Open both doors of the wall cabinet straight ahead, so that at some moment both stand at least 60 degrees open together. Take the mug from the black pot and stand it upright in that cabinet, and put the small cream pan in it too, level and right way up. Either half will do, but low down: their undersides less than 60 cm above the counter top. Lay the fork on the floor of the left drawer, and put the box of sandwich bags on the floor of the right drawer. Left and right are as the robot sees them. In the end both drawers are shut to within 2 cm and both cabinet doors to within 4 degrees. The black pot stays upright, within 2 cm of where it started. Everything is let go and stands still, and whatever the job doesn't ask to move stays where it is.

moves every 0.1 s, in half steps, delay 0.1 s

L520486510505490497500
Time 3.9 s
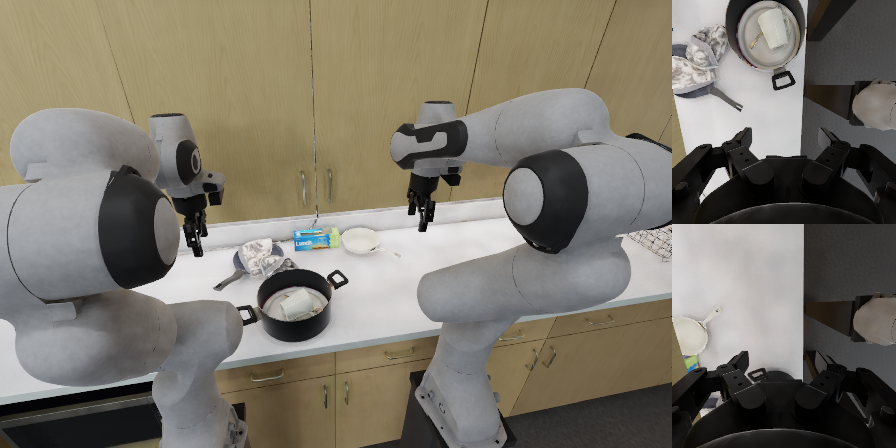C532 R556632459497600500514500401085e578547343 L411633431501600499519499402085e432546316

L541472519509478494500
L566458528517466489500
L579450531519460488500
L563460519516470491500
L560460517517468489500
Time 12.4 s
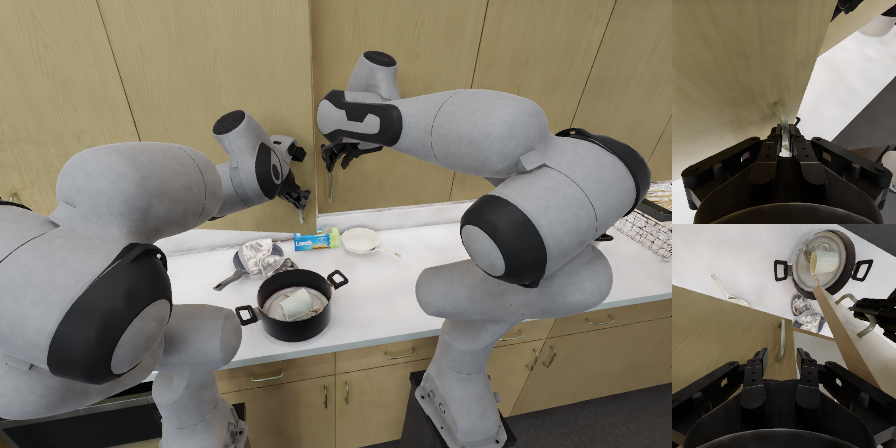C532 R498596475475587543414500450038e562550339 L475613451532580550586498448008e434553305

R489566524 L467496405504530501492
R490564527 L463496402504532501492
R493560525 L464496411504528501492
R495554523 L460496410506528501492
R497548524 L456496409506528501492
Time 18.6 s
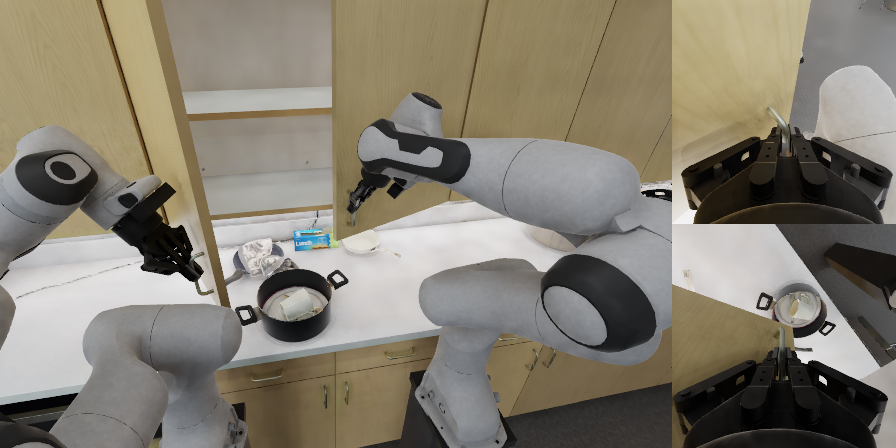C532 R510613447459588525446499416008e583563322 L429613381560580494491499400008e418589274

R564494438504470503492 L499496506
R569494437504468501492 L499496506
R565494444504470501492 L499496506
R569494445504468503492e546572467 L499496506
R572494448504468503492e541570470 L499496506
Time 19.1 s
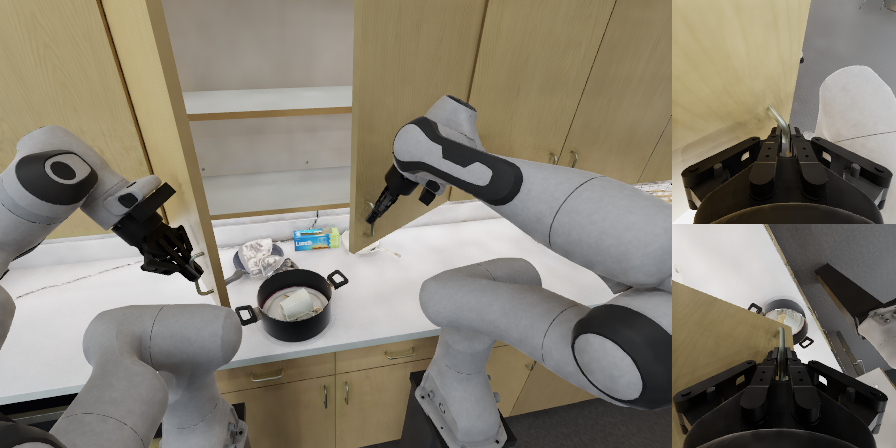C532 R522613434454588516465499406009e591576313 L429613381560580494491499400008e418589274

R569494453504470503492 L499496506
R573494454504470501492 L499496506
R577494455504470501492 L499496506
R574494460504470501492 L499496506
R577494463502470500492 L499496506
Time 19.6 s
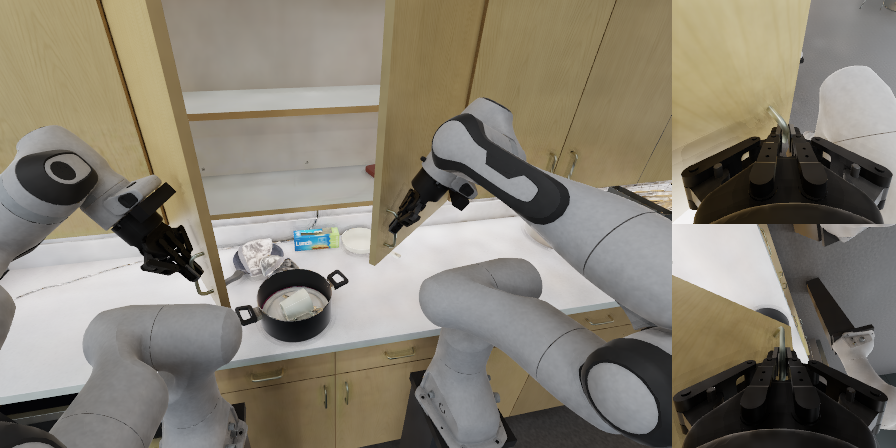C532 R535613424451587506485499401008e596587308 L429613381560580494491499400008e418589274

R581494464502468500492e515526495 L499496506
R578494467502468498492e509514498 L499496506
R584494469501468496492 L499496506
R590494470501466496492 L499496506
R585494473501468496492 L499496506
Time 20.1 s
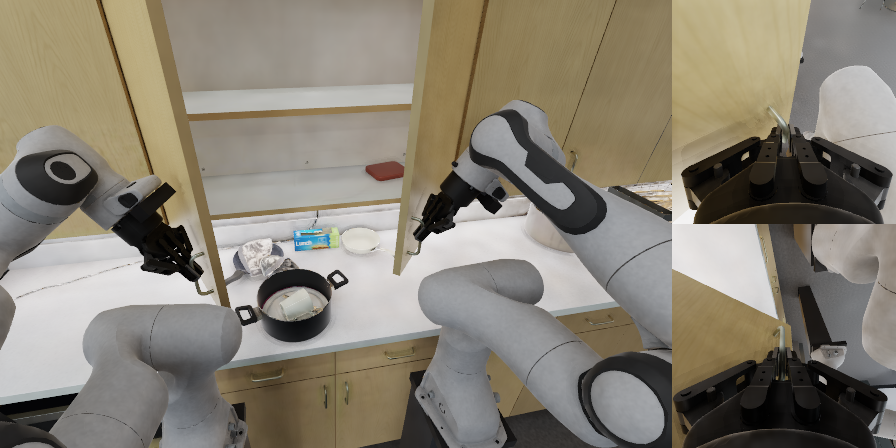C532 R549613416449586498505500400008e597594305 L429613381560580494491499400008e418589274

R584494479501468496492e523484515 L499496506
R575494485501470494492e521478517 L499496506
R566494489501474494492 L499496506
R559494492499476494492 L499496506
R548494496499480494491 L499496506
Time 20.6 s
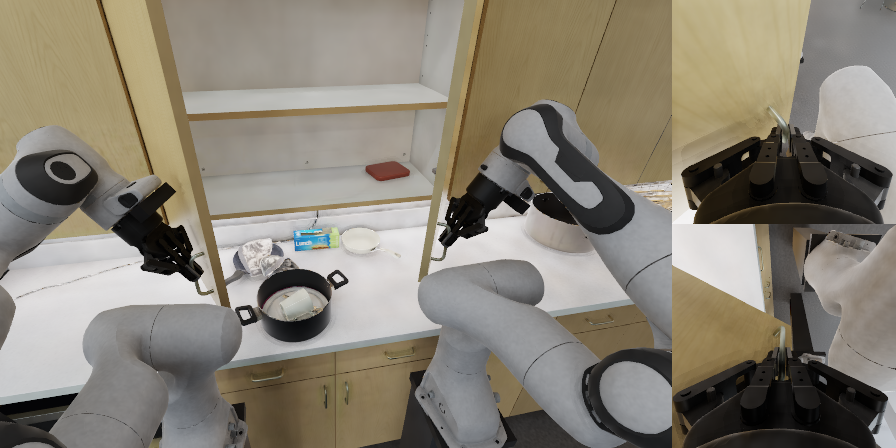C532 R562613411449586491521502402009e598595305 L429613381560580494491499400008e418589274

R543494499497480493491 L499496506
R537494500497482495491e508458520 L499496506
R535494501495482495491e506454520 L499496506
R535494501495482493491 L499496506
R535494501493484492491 L499496506
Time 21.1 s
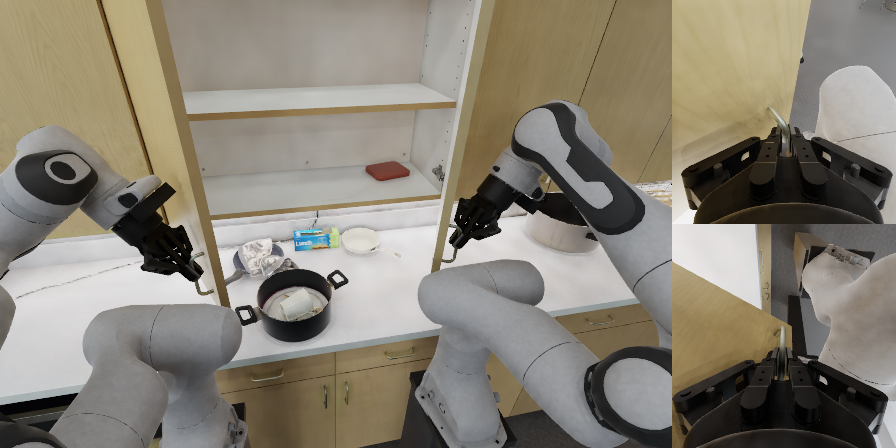C532 R567613410450586489527504404009e599596306 L429613381560580494491499400008e418589274

R536494502493484492491 L499496506
R535494501493486492491 L499496506
R528494504493488492491 L499496506
R523494505493488492491e506454522 L499496506
R519494506493490492491e506454522 L499496506
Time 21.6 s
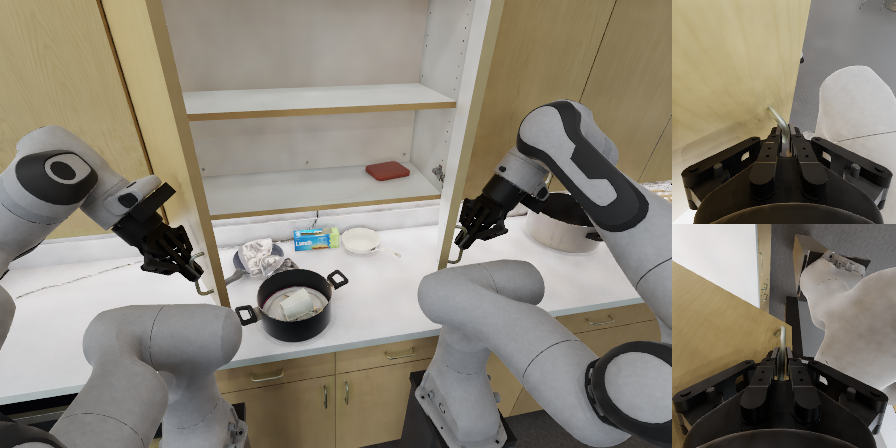C532 R569613409450586488530504405009e599594306 L429613381560580494491499400008e418589274

R519494506493490492491 L499496506
R517494506493490492491 L499496506
R517494506493492492491 L499496506
R511494506493496494491 L499496506
R507494508495498495491 L499496506
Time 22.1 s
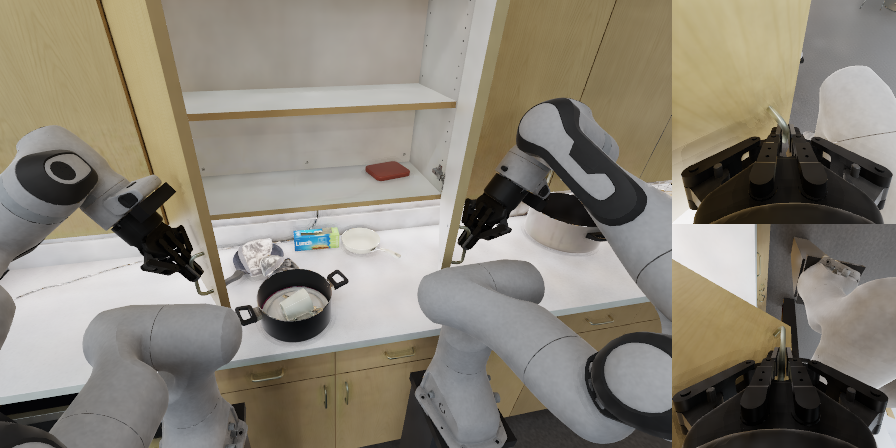C532 R571613408452586485534502406009e598592307 L429613381560580494491499400008e418589274

R500494508 L499496506
R498494510 L499496506
R498494510 L499496506
R498494510 L499496506
R500494510502506502492 L499496506
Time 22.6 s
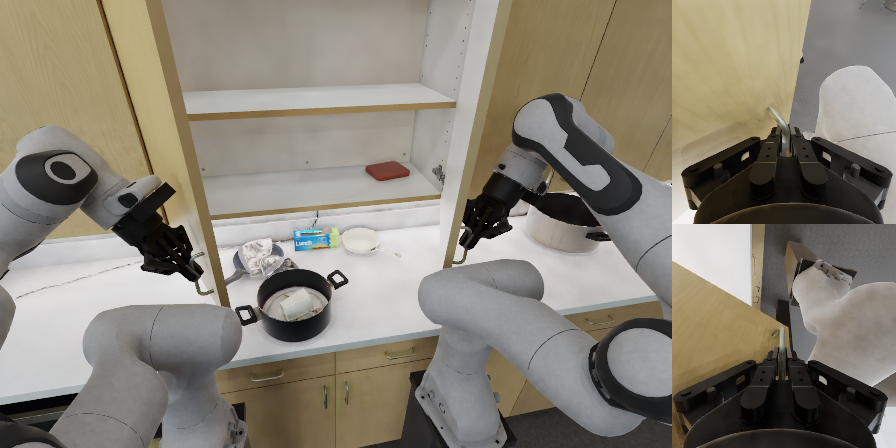C532 R572613408455587481537499407008e599588309 L429613381560580494491499400008e418589274

R500494510502506502492 L499496506
R500494510502506502492 L499496506
R500494510502506502492 L499496506
R500494510502506502492 L499496506
R472494517502516502492 L499496506
R444494523502526502492 L499496506
R416494531502538502492 L499496506
R396494539504548503492 L499496506
R404494539505548505491e430510473 L499496506
R409494542505550505491e424512472 L499496506
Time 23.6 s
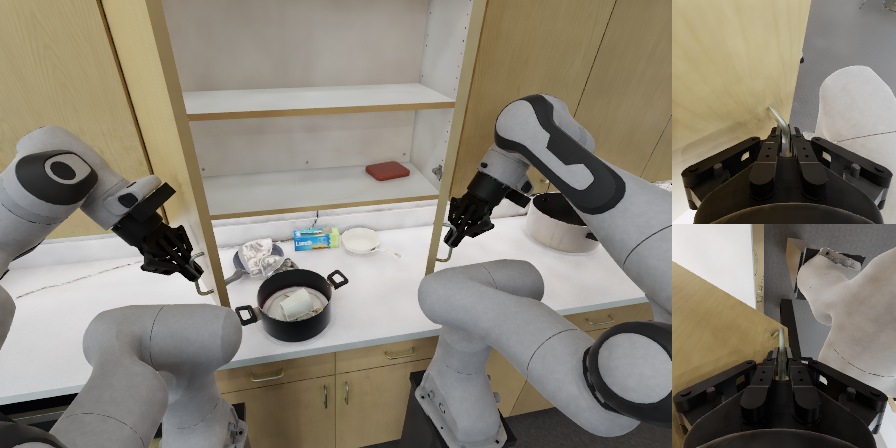C532 R562613411454588484529498404009e596588308 L429613381560580494491499400008e418589274

R415494543505552505491 L499496506
R428494540503550505492 L499496506
R427494546503550505492 L499496506
R426494550503552507492 L499496506
R433494547502548509492e442512484 L499496506
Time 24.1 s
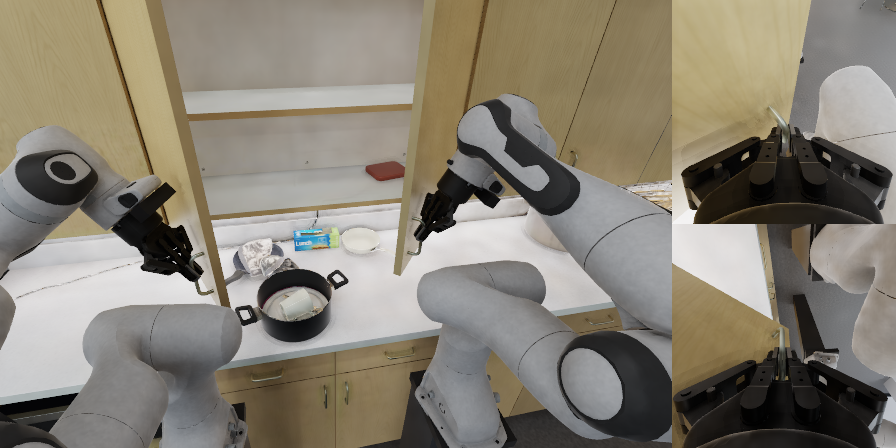C532 R546613417454589495508499400008e588586306 L429613381560580494491499400008e418589274

R430494553502548509492e439506487 L499496506
R429494557502548509492 L499496506
R435494554502544511492 L499496506
R432494559502544511492 L499496506
R431494563502546511492 L499496506
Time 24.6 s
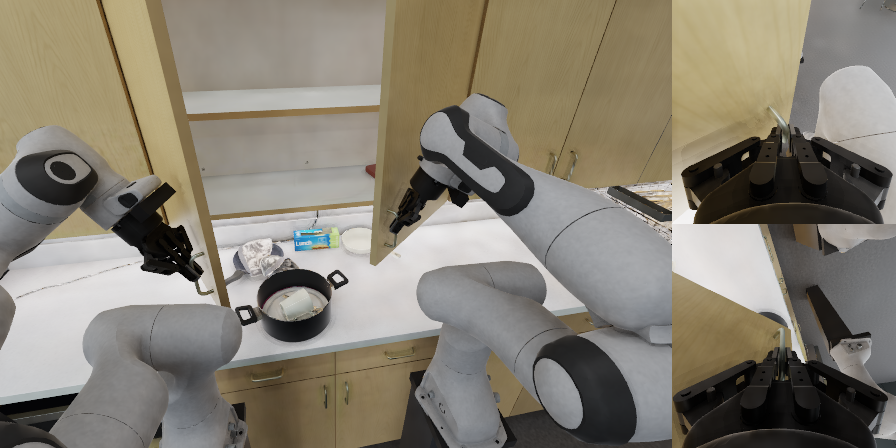C532 R532613425455589507485500401009e581583306 L429613381560580494491499400008e418589274

R441494559502542511491 L499496506
R440494563502542511491 L499496506
R441494567499544512491 L499496506
R448496563499542512491e437472515 L499496506
R447496568498544512491e430466522 L499496506
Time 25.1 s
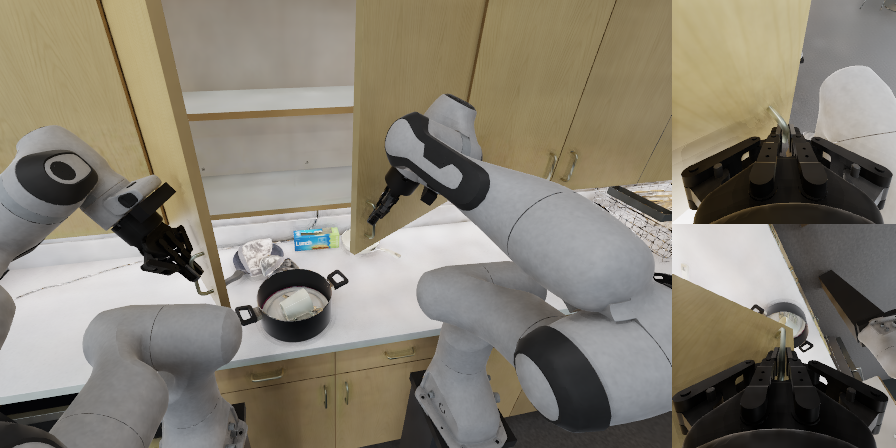C532 R520613436458589519465503406009e574577309 L429613381560580494491499400008e418589274

R446496572498544512491 L499496506
R453496566498542510491 L499496506
R452496572498544510491 L499496506
R453496578496546511491 L499496506
R458496571498542512491 L499496506
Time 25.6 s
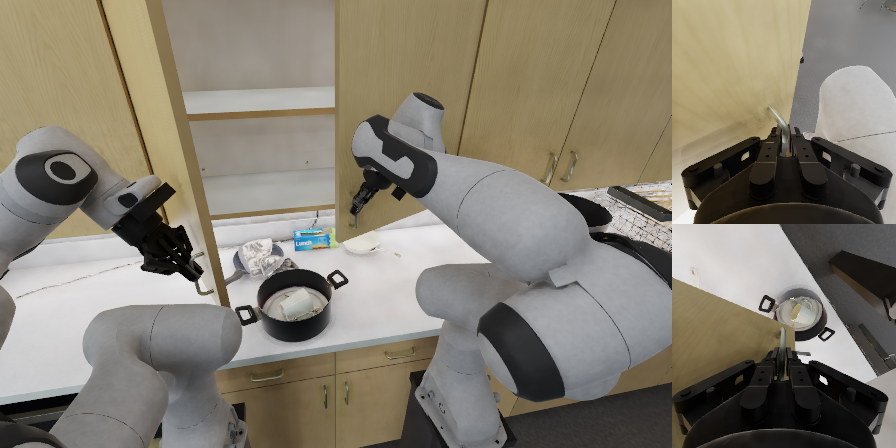C532 R510613448462588528447504415009e564570315 L429613381560580494491499400008e418589274

R459496577498542512491 L499496506
R458496583498544512491 L499496506
R464496576498542512491 L499496506
R464496582498544512491 L499496506
R466496583498544512491 L499496506
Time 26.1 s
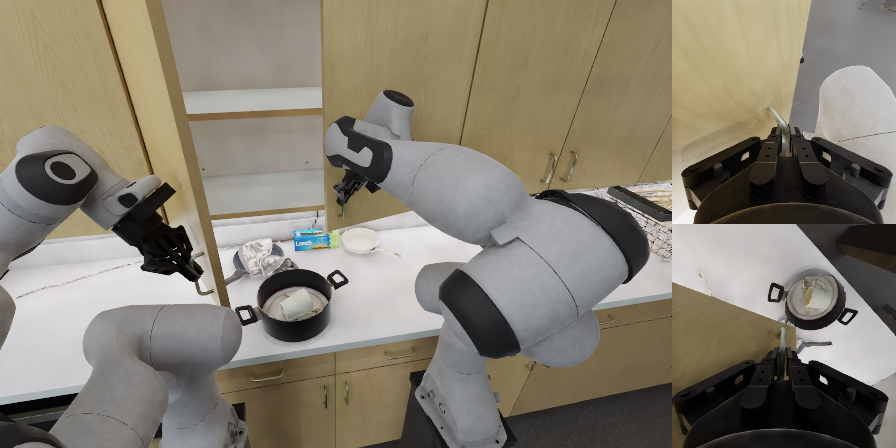C532 R502613461468588535432504427009e553562324 L429613381560580494491499400008e418589274

R471496580499542512491 L499496506
R476496573499540512491 L499496506
R482496564499536512491 L499496506
R487496552500532510491 L499496506
R491496543500528510491 L499496506
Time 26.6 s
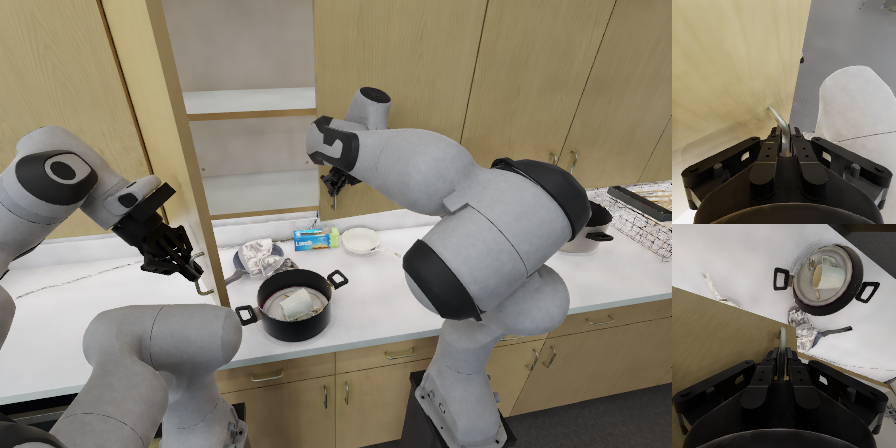C532 R496613473474588540420504440009e544558333 L429613381560580494491499400008e418589274

R494496538500526510491 L499496506
R495496532500524508491 L499496506
R496496530500522508491 L499496506
R496496528500522508491 L499496506
R496496528500522508491 L499496506
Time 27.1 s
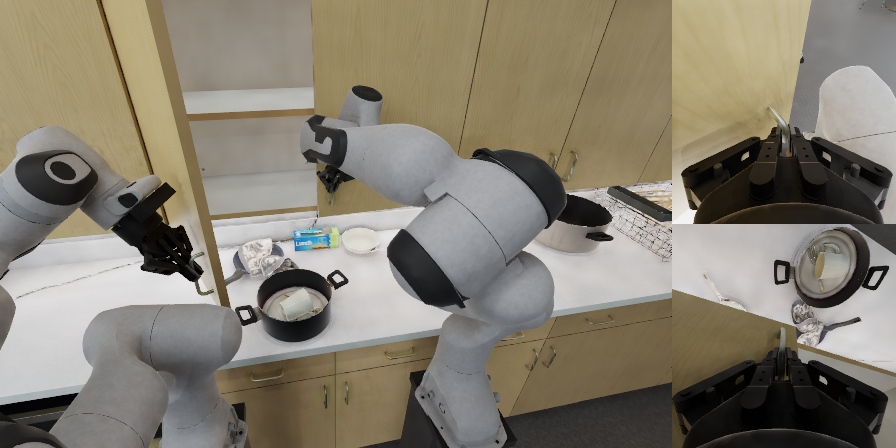C532 R494613478476588541416503446009e540557338 L429613381560580494491499400008e418589274

R497496526501520506491 L499496506
R498496520503518507491 L499496506
R501496516503516507491 L499496506
R501496513503514507519 L499496506
R502496511501514506519 L499496506
